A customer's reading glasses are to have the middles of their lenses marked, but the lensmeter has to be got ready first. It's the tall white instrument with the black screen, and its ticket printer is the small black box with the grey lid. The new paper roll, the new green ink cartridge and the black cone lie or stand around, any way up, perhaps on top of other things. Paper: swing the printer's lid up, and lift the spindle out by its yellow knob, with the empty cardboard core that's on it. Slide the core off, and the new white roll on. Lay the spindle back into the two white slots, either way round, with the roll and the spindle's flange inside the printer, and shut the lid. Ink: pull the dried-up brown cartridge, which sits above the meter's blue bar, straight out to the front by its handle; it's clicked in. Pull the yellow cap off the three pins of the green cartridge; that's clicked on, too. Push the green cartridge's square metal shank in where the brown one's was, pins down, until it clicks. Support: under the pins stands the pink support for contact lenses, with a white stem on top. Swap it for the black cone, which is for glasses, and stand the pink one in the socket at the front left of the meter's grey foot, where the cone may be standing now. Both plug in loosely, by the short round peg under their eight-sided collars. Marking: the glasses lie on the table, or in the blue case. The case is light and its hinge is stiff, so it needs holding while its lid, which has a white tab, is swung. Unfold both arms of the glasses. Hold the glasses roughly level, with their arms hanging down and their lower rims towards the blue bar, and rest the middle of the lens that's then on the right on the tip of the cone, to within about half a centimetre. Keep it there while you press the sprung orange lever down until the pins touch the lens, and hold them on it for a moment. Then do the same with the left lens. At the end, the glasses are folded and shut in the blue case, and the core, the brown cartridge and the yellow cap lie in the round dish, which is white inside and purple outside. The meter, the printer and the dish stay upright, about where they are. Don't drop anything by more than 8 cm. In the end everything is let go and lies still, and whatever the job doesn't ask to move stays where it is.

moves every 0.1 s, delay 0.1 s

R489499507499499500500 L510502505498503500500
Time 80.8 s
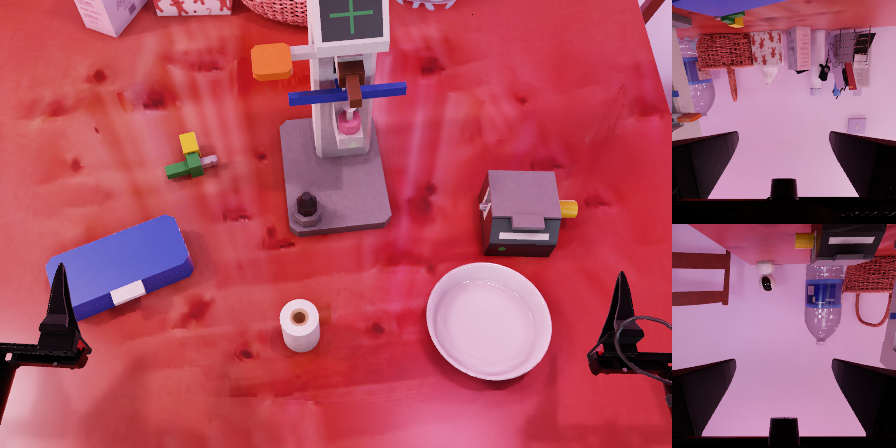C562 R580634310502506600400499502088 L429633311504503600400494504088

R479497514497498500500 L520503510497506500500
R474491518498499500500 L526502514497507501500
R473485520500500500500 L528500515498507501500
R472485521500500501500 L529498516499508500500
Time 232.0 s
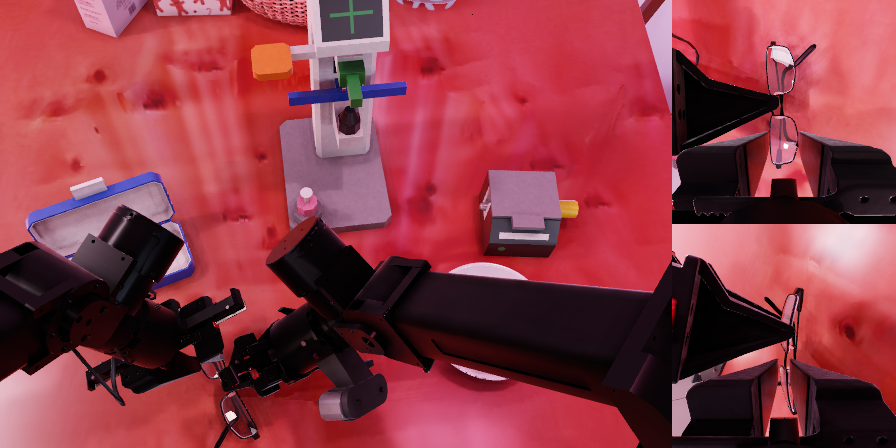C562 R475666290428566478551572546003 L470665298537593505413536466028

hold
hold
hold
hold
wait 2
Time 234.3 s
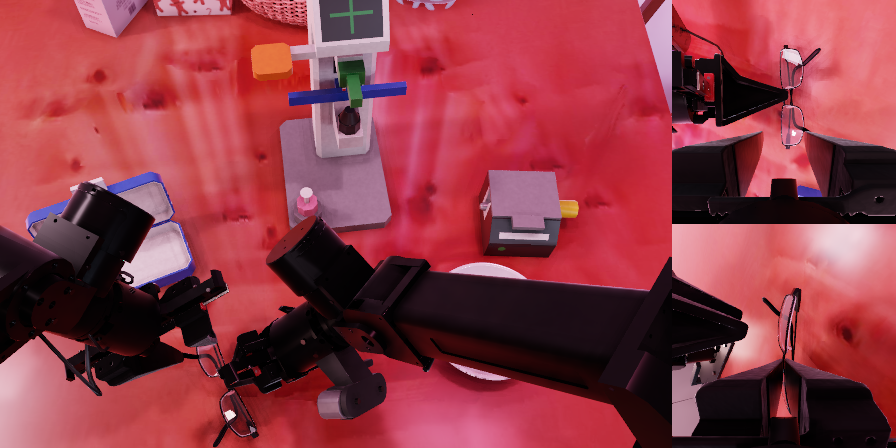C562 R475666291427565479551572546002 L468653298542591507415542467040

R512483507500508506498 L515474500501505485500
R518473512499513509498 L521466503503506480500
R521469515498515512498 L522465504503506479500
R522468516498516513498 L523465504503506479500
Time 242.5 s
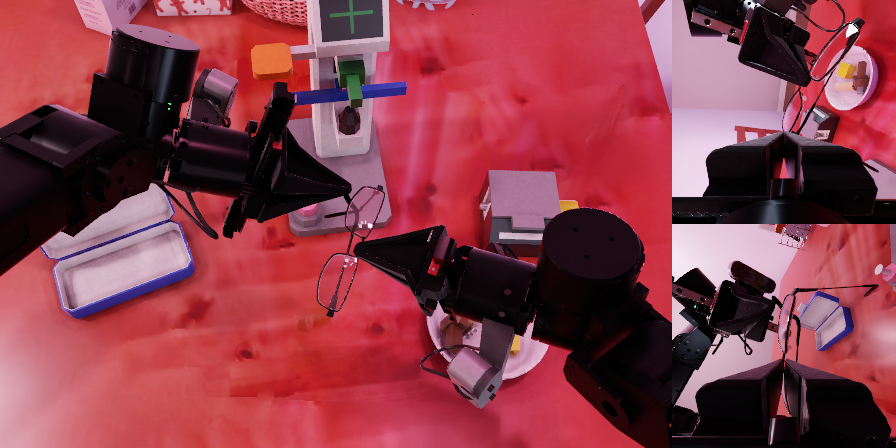C562 R506623309410518540524596512002 L505622324594535500465592483000

L494535506
L492538502
L494528501
L494526496
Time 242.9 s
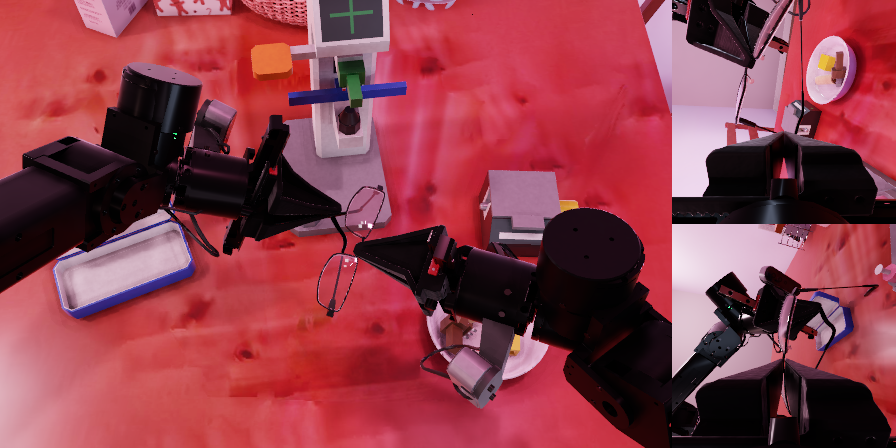C562 R506623309410518540524596512002 L503634325593536500465592482000

L492530492
L493526493
L492524490
L491524485
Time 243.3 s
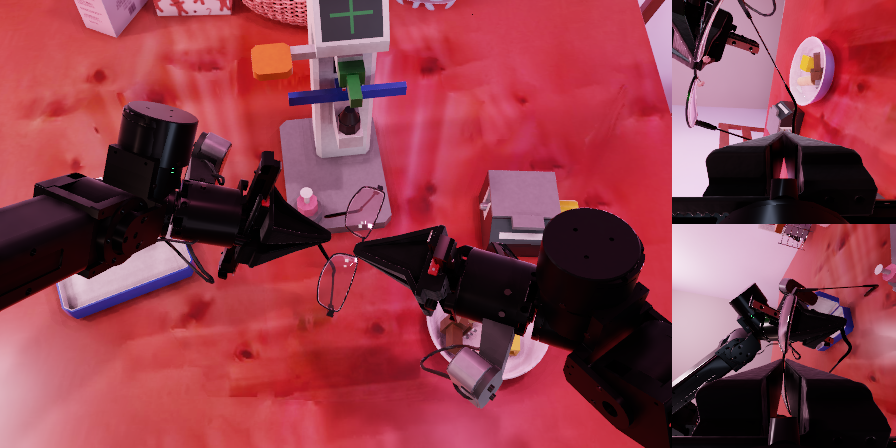C562 R506623309410518540524596512002 L501643322594535500465592483000

L491522486
L493515488
L494511487
L494511487
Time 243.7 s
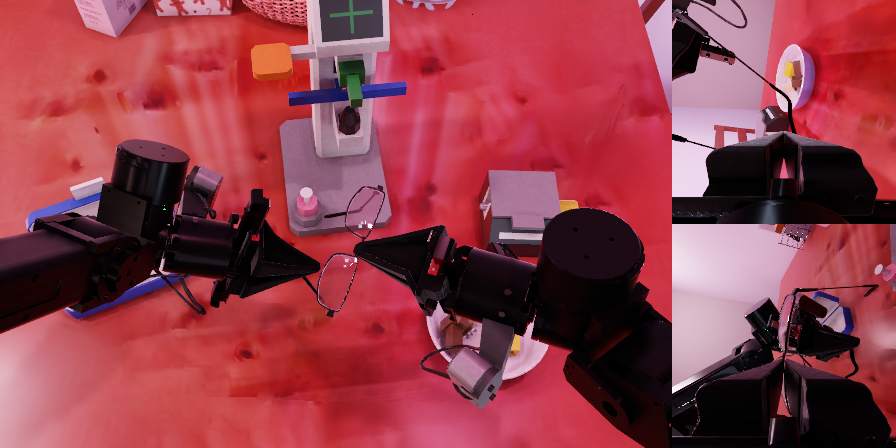C562 R506623309410518540524596512002 L498650316594535500465592482000

L495509490
L497506494
L497504495
L497504494
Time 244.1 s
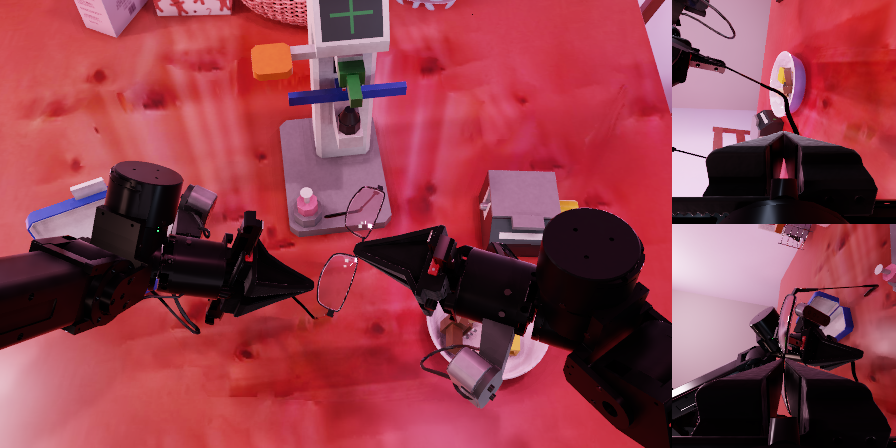C562 R506623309410518540524596512002 L496652314594535500465592483000

L496506493
L496506493
L496505493
L497504493
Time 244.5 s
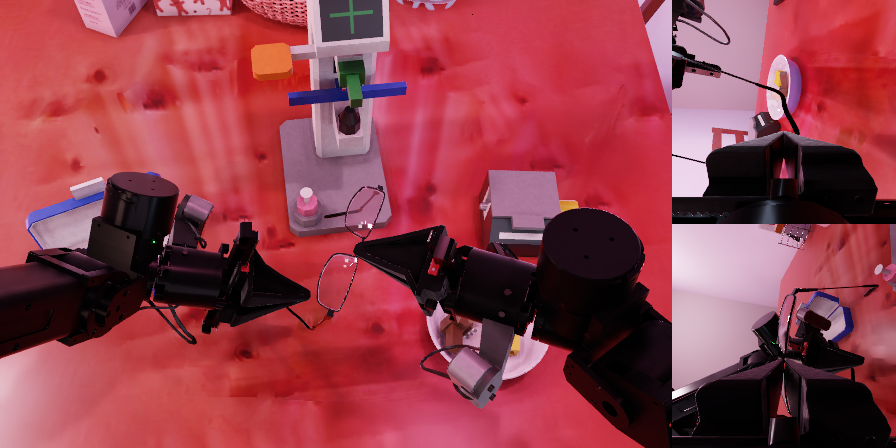C562 R506623309410518540524596512002 L495654311594535500465592483000

L498503496
L499502498
L499502499
L499502499
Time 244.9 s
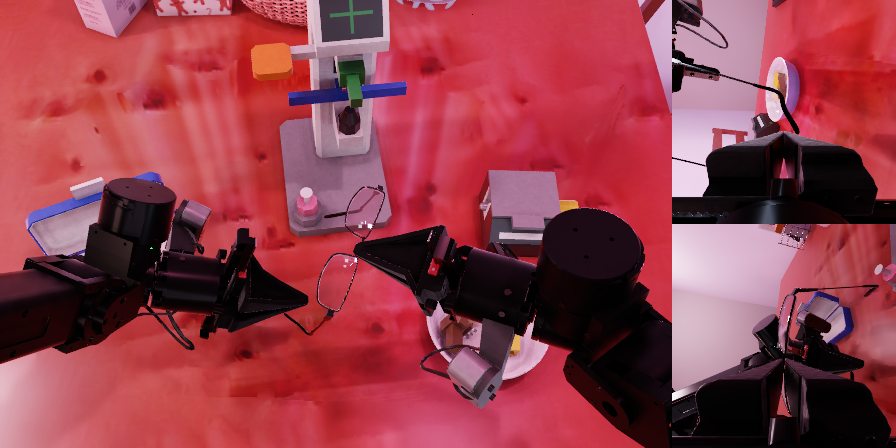C562 R506623309410518540524596512002 L495654311594535500465592483000

L499502498
L499502498
L499502499
L499502499
L499502499
L499502499
L499502499
L499502499
L499502499
L499502499
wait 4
L490496500
L480491499
R499501505499506501499 L480482508500496502500
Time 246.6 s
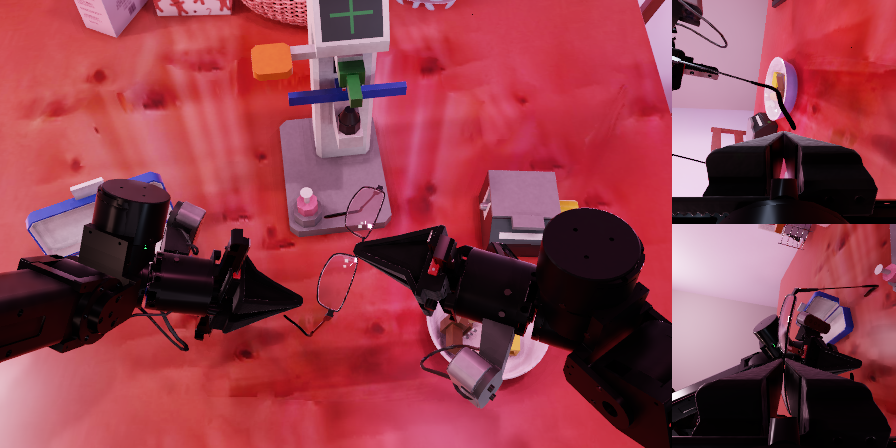C562 R506623309410518540524596512002 L491654311594535501465592482000

R497503510497512501499 L485475517501493503500
R498502510497512500499 L491480516501494503500
R499502510496512500499 L493481519500493504500
R498502510496512500499 L495478523500491505500
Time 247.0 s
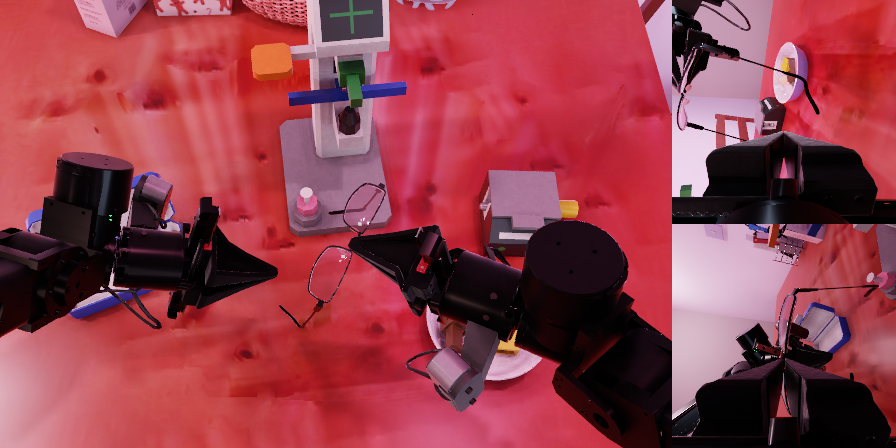C562 R505624311416519551525597506002 L487646316592538507464591480000

R497502512496513501499 L495473529501488506500
R497501513496514501499 L494473529500487506500
R497500512496514501499 L494474528500487506500
R497499512496514501499 L494474528500487505500
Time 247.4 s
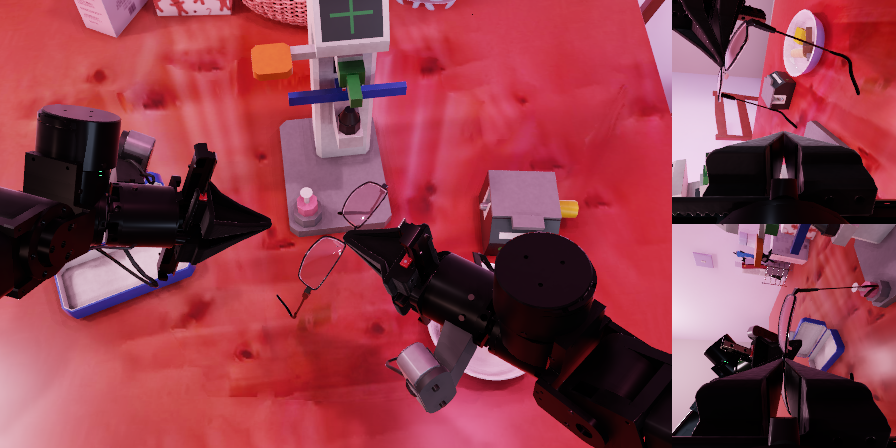C562 R504626315425522562526597497002 L486635327588543521462589477000

R497501512496514501499 L494473528500487505500
R497501512496514501499 L494472528500487505500
R498500512496514501499 L494474528499488506500
R498500512496514501499 L493475528499487506500
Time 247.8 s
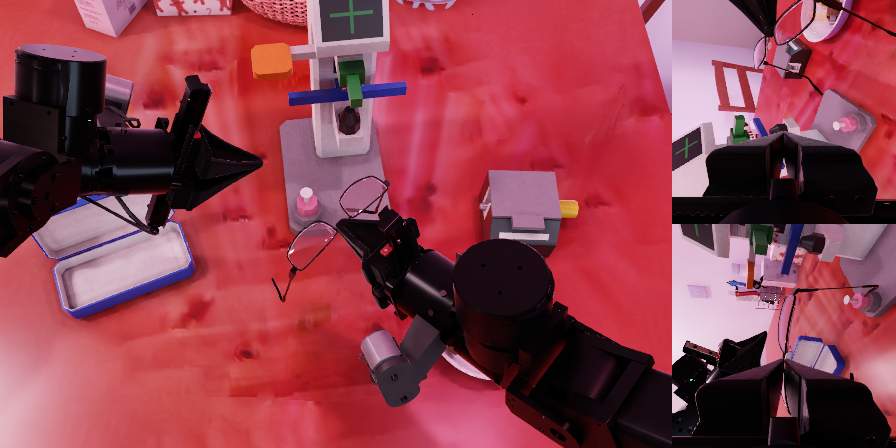C562 R502627319436526573525596488002 L484624338581547535460588473000

R498501512496515501499 L493476528499487506500
R498502512496515501499 L494475528499487505500
R497502512496515501499 L494475528499487505500
R497502512495515501499 L494475527500487505500
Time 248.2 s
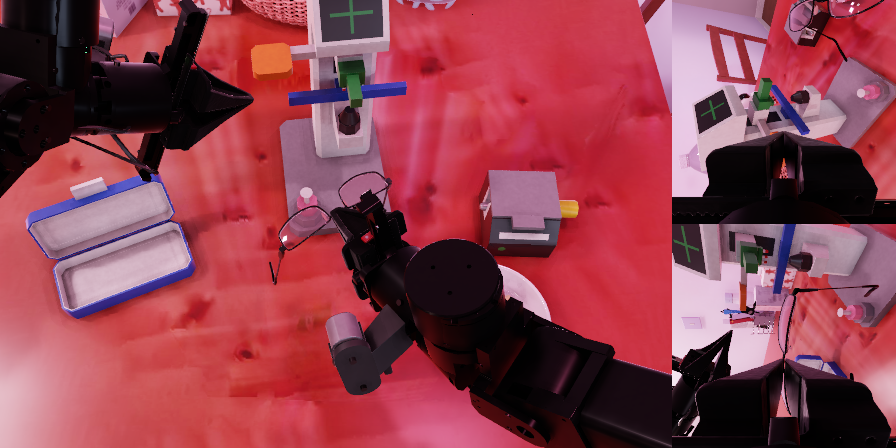C562 R501628323450529582522595479002 L482614349572552546460586468000

R498501511496514501499 L494479523500489505500
R498502511496516501499 L498492521499491504500
R497503513495518501499 L502502521499492504500
R497504515494520501499 L507514518499495503500
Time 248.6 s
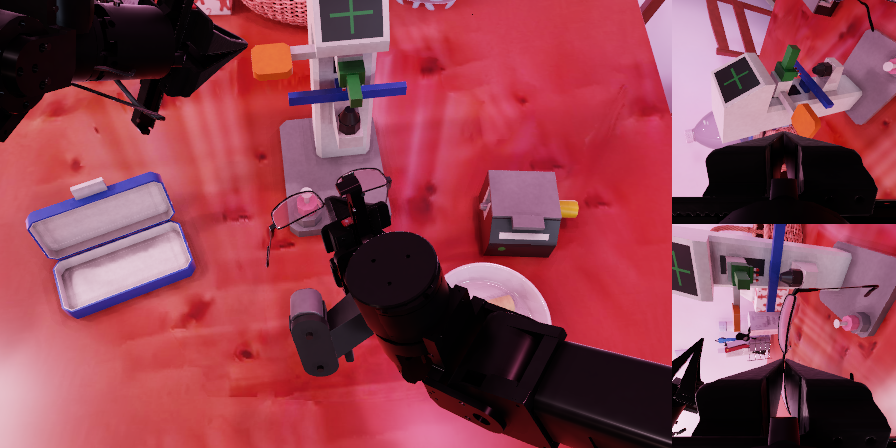C562 R499629327466534588517594470002 L482609358564555554459584464000

R497505516494521501499 L508518514500497501500
R498506523495518500499 L508518511
R498506529496514500499 L508517510
R499504534498508500499 L505509507
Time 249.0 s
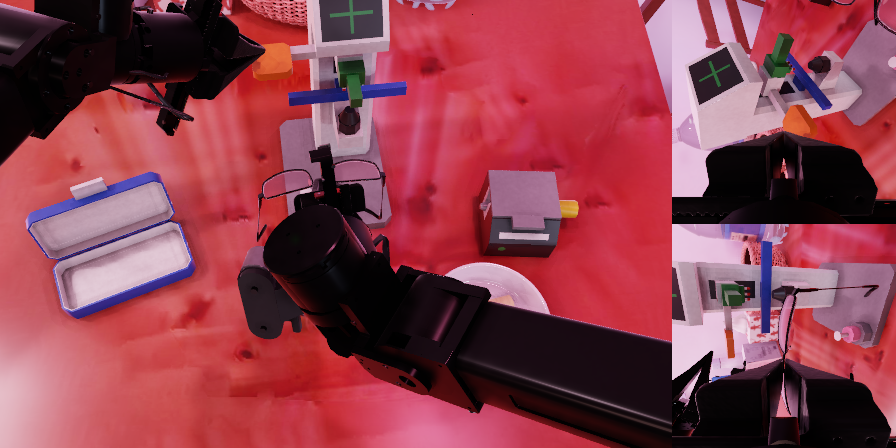C562 R497631335486540591510592461002 L485616361563556554459583463000

R499502535499504500499 L502503505
R498501523 L500499503
R496501520 L500499502
R495501520501499499499 L499499502
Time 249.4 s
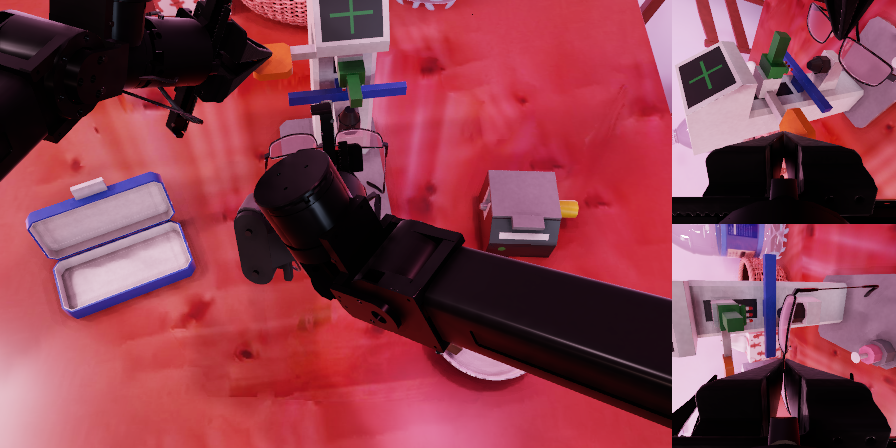C562 R498632345490541591508591460002 L486617362563555555459583463000

R496501520 L500499502
R497501516501499499499 L500499502
R495501514501499499499 L500499502
R496501513 L499499502
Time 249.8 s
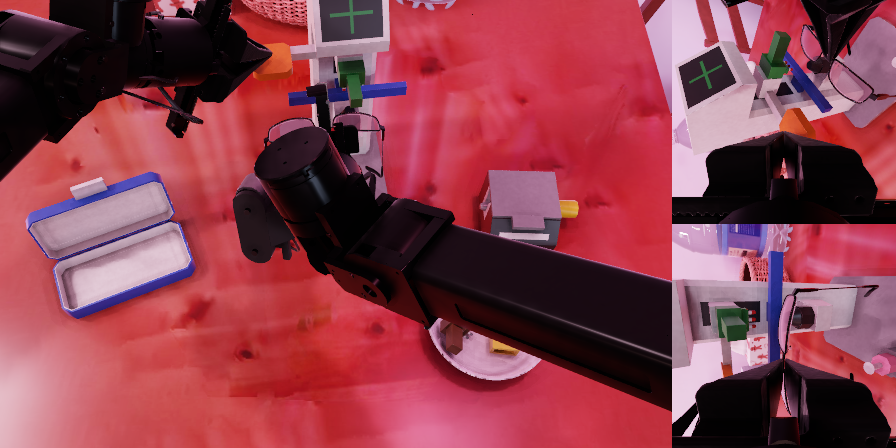C562 R497633351490541591509591460002 L486617362563555555459583463000

R496501510501499499499 L500499502
R497500509
R496500509500499499499
R497501510500500498499
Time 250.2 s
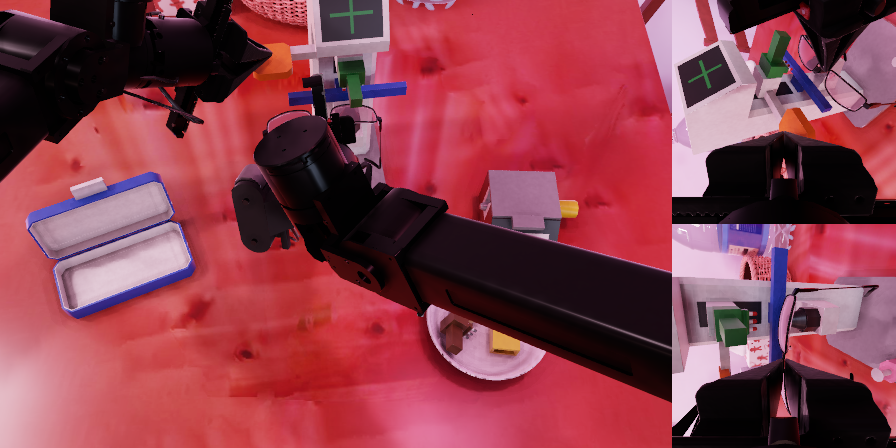C562 R497633354491540591511591461002 L486617362563555555459583463000

R497503510
R498503507
R498502504
R498500502
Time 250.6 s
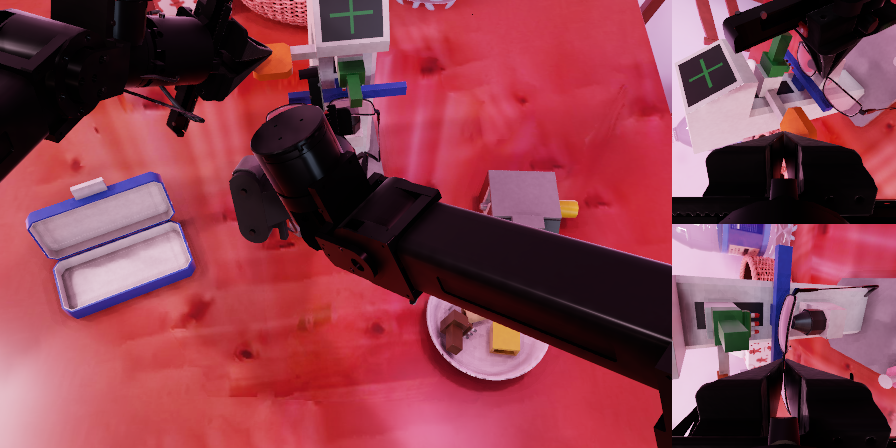C562 R496634356492541591512591460002 L486617362562555555459583463000

R498501502
R499501502
R499501502
hold
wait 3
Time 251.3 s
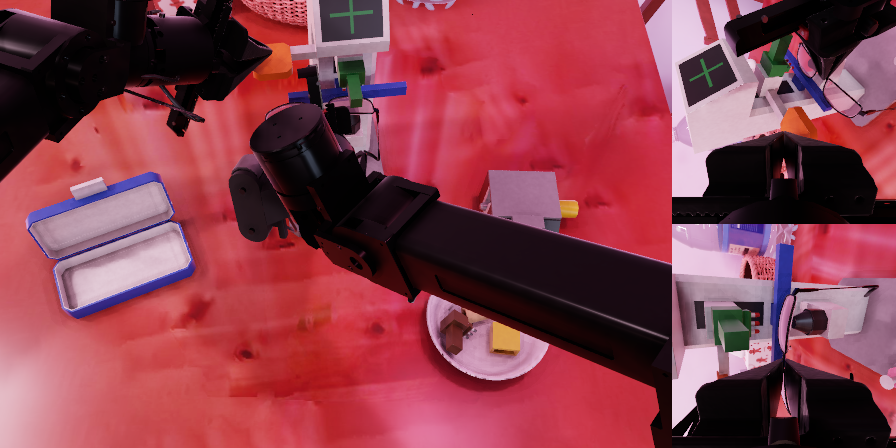C562 R496634356492541591512591460002 L486617362562555555459583463000

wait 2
R500502500501499500499
R500505500
R500507500 L500510500
R500507500 L500519500
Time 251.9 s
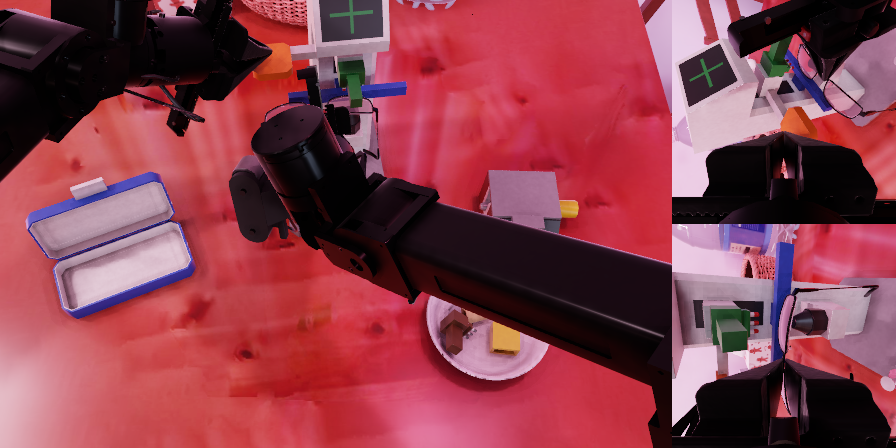C562 R496634356491540591512591462002 L486618363562555556459584463000

R500506500 L500517500
R501505500 L500514500
R501504500 L500516499
R501504500 L500517498
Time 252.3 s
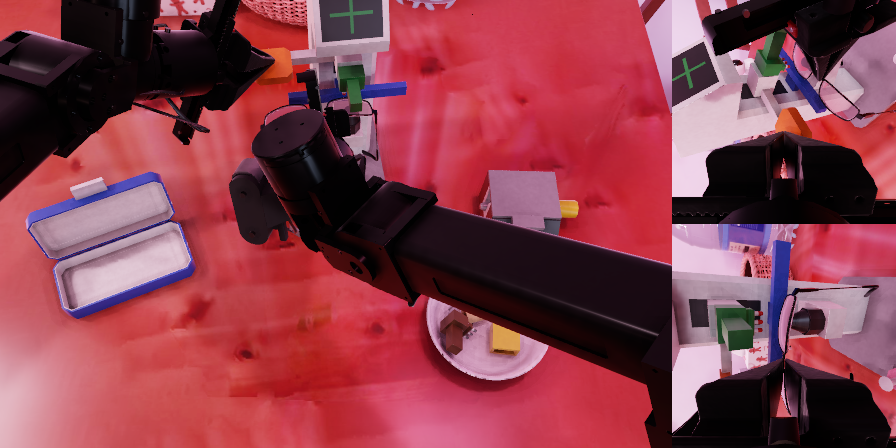C562 R496635356491539591512592462002 L486622363563554557460584464000

R501504500 L500516498
R501504500 L500515498
R501504500 L499516497497500501500
R501502500 L499516497497500501500
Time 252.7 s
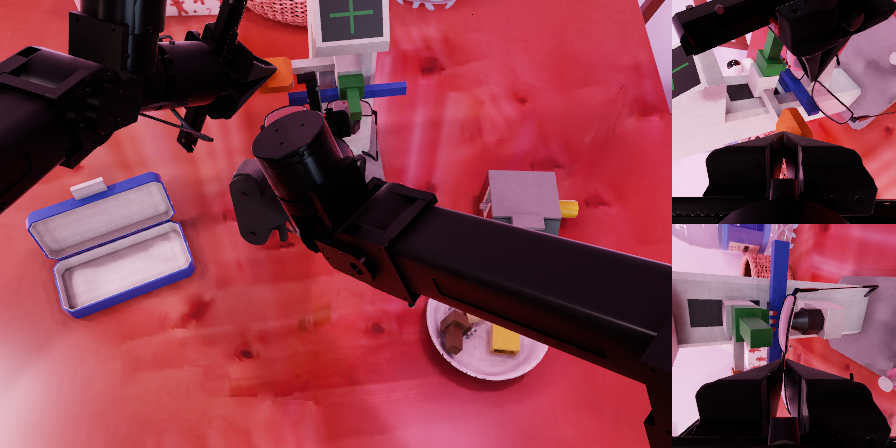C562 R496636356491540591512591462002 L486625363563553557460585465000

L499517497497500501500
L499517497497500501500
L499514497497500501500
L498513496496500502500
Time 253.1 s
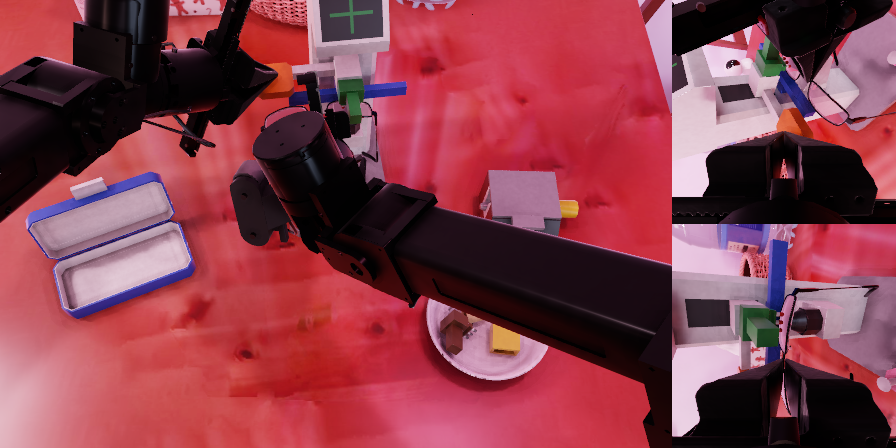C562 R496636356491540591512592462002 L487627364563552557460585466000

L498512496496500502500
L498512496496500502500
L498513496496500502500
L498512496496500502500
L498512496496500502500
L498512496496500502500
L498513496496500502500
L498513496496500502500
L498512496496500502500
L498512496496500502500
L498512496496500502500
L498511496496500502500
L498512496496500502500
L498511496496500502500
L498511496496500502500
L498511496496500502500
L498511496496500502500
L498511496496500502500
L498510496496500501500
L498510496497500501500
L498510497497500501500
L498510497497500502500
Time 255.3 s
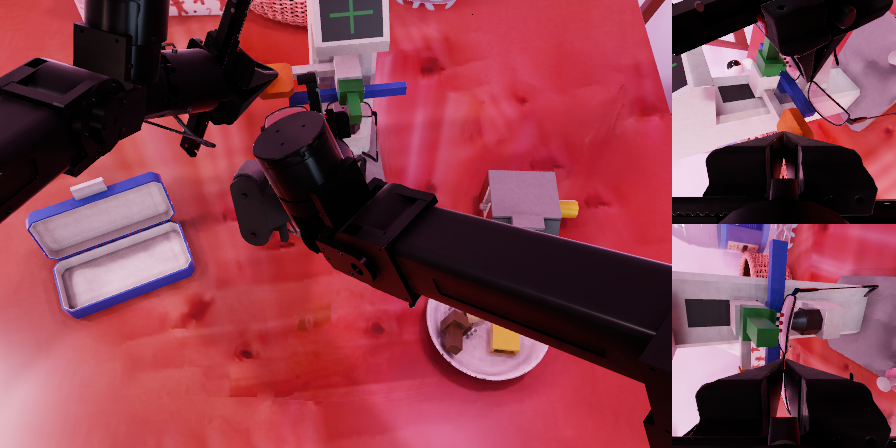C562 R496636356491540591513591462002 L487627364563552557461585466000

L498510497496500502500
L498510496496500502500
L498510496497499501500
L498510497497499501500
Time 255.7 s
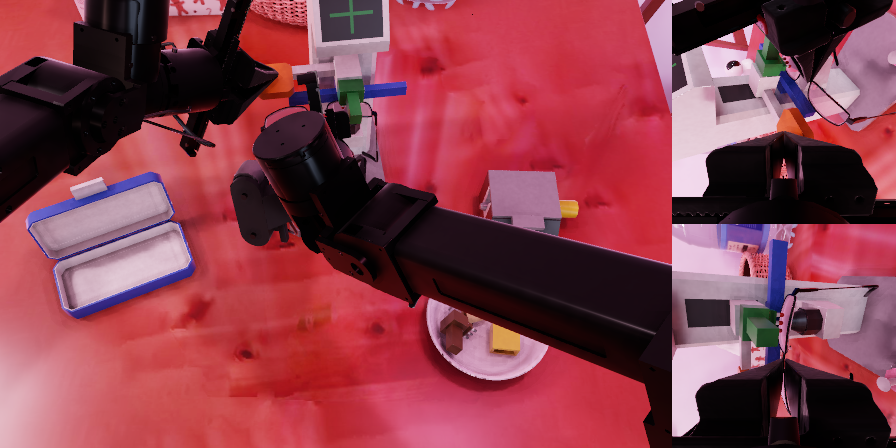C562 R496636356491540591513591462002 L487627364563552557460585466000

L498510497496499502500
L498510497496499502500
L498510497496499502500
L498510497497499502500
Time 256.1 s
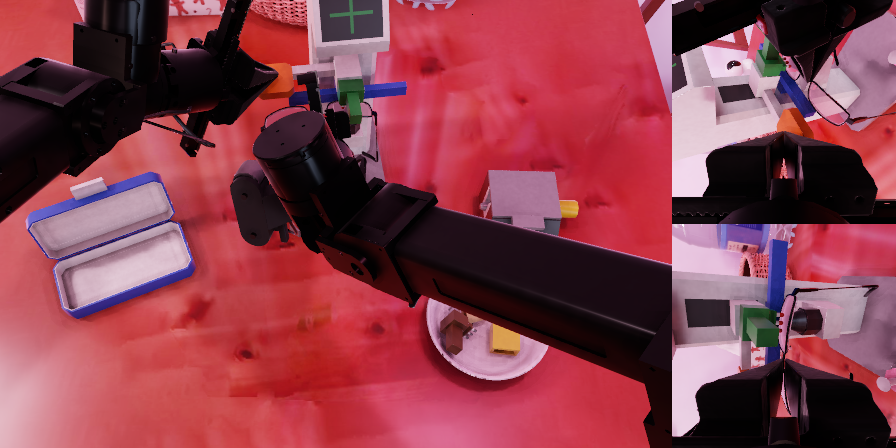C562 R496636356491540591513591462002 L487627364563552557460585466000

L498510496497499502500
L498501497497499501500
L498493497496499502500
L499484497497500501500
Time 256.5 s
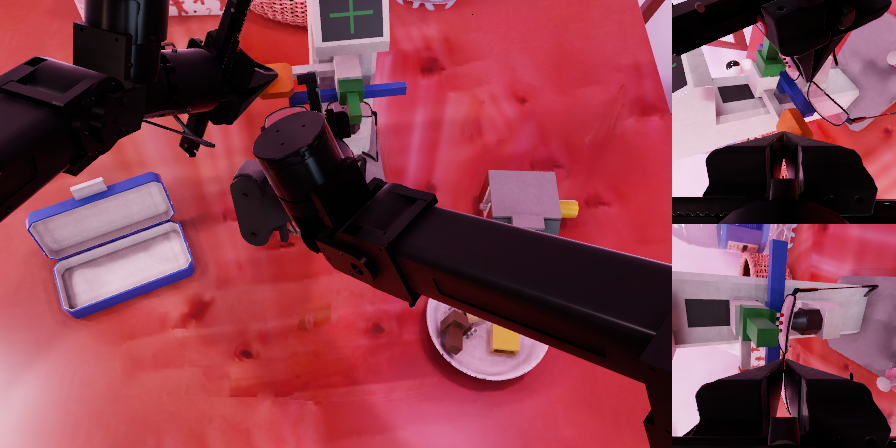C562 R496636356490540591513591461002 L486627363563555556459584463000

L499477499
L500474501
L501474502503500499500
L501475502504500499500
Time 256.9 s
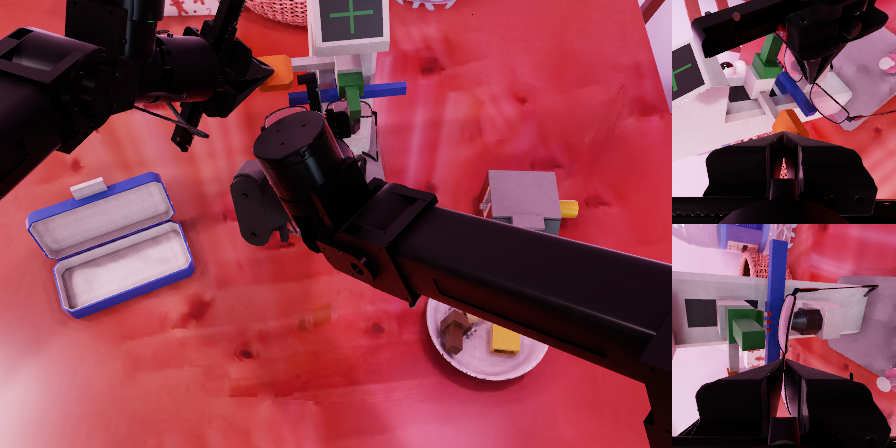C562 R496636356490540591513591461002 L486622362561558553458581459000

L501478503504500498500
R500497499 L501482504505500498500
R500494499 L502484504505500498500
R500492499 L502485504505500498500
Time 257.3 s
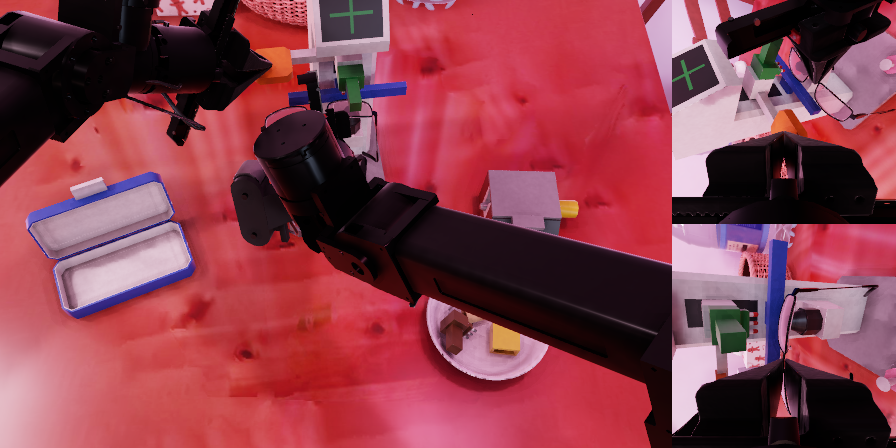C562 R496636356491540591513591461002 L486621361561559552457581459000

R497490499 L502485505505500498500
R496487499 L502485505505500498500
R495485499 L502484505506500498500
R495485499503500503499 L502484505506500498500
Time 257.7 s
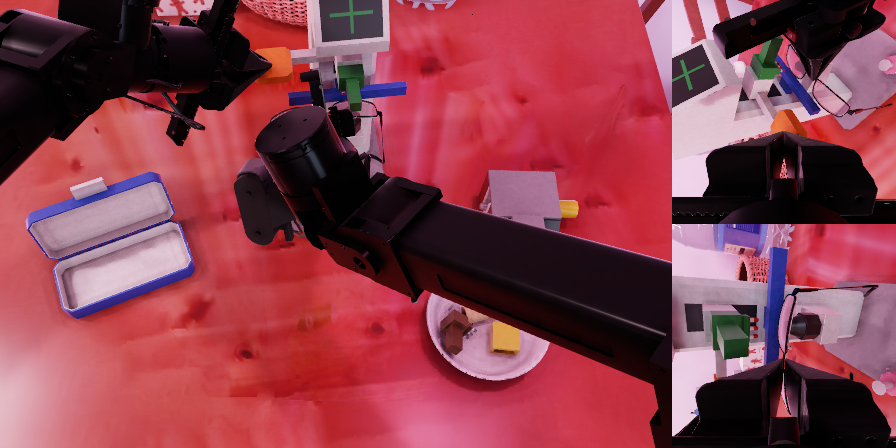C562 R497636356492543590515590459002 L486621361561560552457580458000

R495486499503500503499 L502484505506500498500
R494487499503500503499 L502485505506500498500
R494488499503499503499 L502485505506500497500
R495488500503499503499 L502484505506500497500
R494488500503499503499 L502484505506500498500
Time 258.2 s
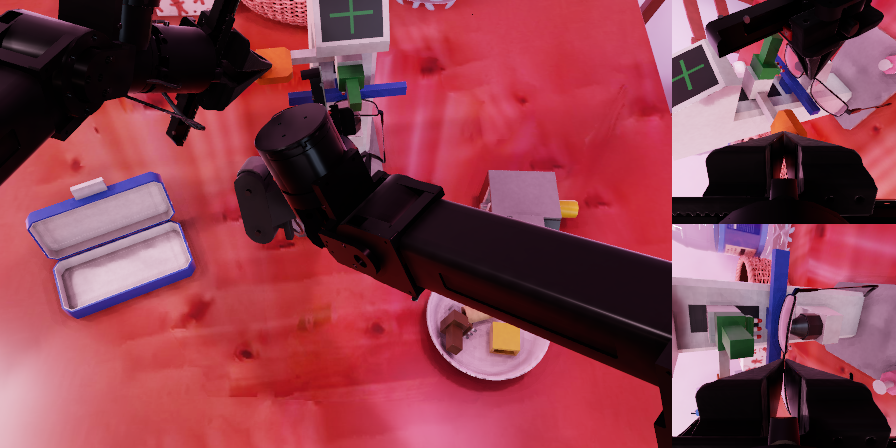C562 R497635356492542590514590459002 L486621361561560552457580458000

R494489500503499503499 L502484505506500497500
R494489499503499502499 L502484505506500497500
R494489499503499502499 L502484505506500497500
R494490499503499502499 L502483505506500497500
R494490499503499502499 L502483505506500497500
R494490499503499502499 L502486503505500498500
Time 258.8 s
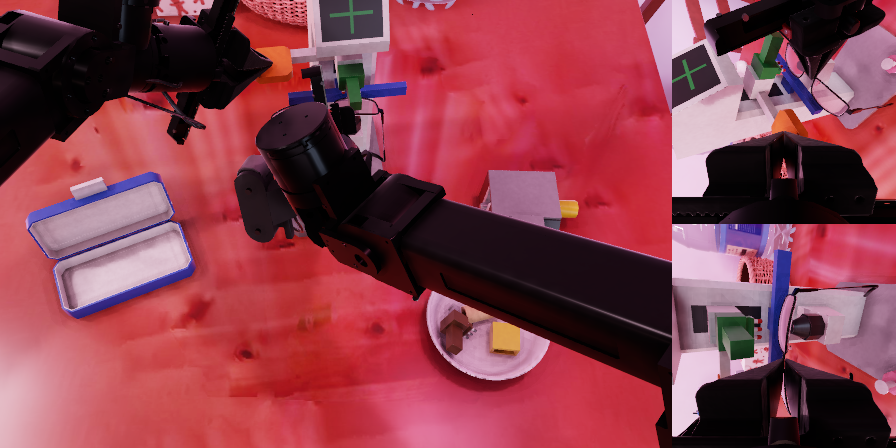C562 R497635356492542590514590459002 L486620362561559553458581460000

R494490499503499502499 L502487503504500498500
R494490499503499502499 L501487503504500498500
R495491499 L501488503504500498500
R496492500 L501488503504500498500
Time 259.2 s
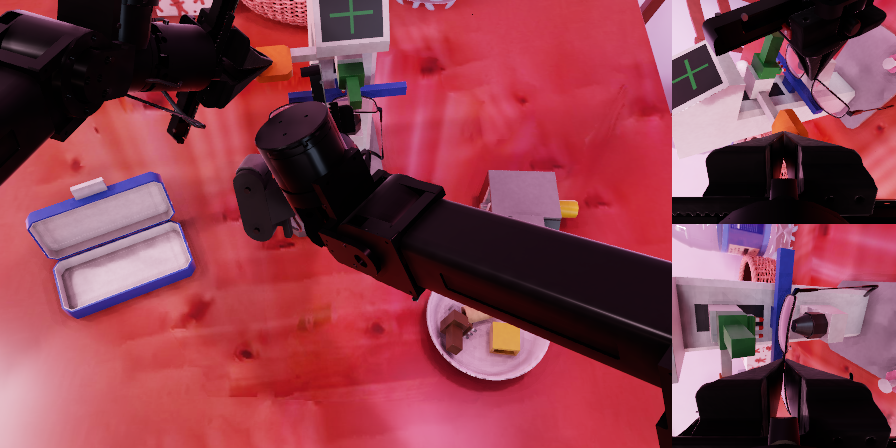C562 R497634356491541591513591460002 L486620362561558553458581460000

R497492500 L502488503504500498500
R497492500 L502488503504500498500
R496492499 L501488503504500498500
R496493499 L501488503504500498500
R496493499 L501488503504500498500
R496493500 L502488503504500498500
R497493500 L502488503504500498500
R497493500 L501489503503500498500
R496493499 L501490502503500498500
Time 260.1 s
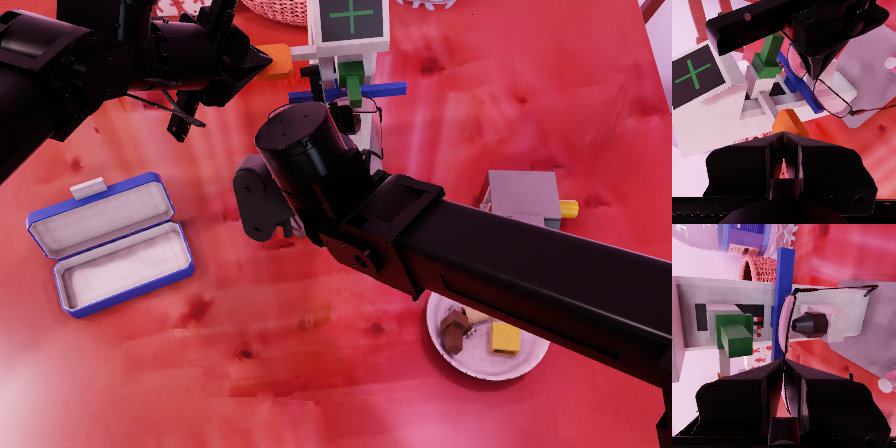C562 R497634356491541591513591460002 L486619362562558554458582460000

R496493499 L501490502503500499500
R496493499 L501491502503500499500
R497493500 L501491502503500499500
R497493500 L501491502503500499500
R497494500 L501491502503500499500
R497494500 L501491502503500499500
